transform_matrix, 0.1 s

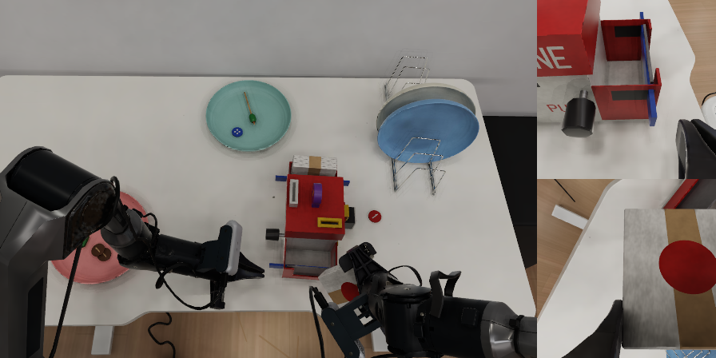R 149 -178 174, 39 -8 -92, 79 54 29, 88. L 191 4 77, -7 -84 -53, -100 8 0, 2. Camera -2 1 854, 44 -2 -90, -1 -100 2
right matrix: -0.471 0.793 0.387 0.149 0.840 0.537 -0.078 -0.178 -0.270 0.288 -0.919 0.174; gripper: 0.088
left matrix: -0.038 -0.997 -0.071 0.191 -0.529 0.080 -0.845 0.004 0.848 0.005 -0.530 0.077; gripper: 0.002

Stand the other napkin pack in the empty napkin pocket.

right matrix: -0.590 0.664 0.460 0.165 0.703 0.702 -0.111 -0.157 -0.397 0.258 -0.881 0.179; gripper: 0.082
left matrix: -0.037 -0.997 -0.069 0.191 -0.529 0.078 -0.845 0.004 0.848 0.005 -0.530 0.077; gripper: 0.001
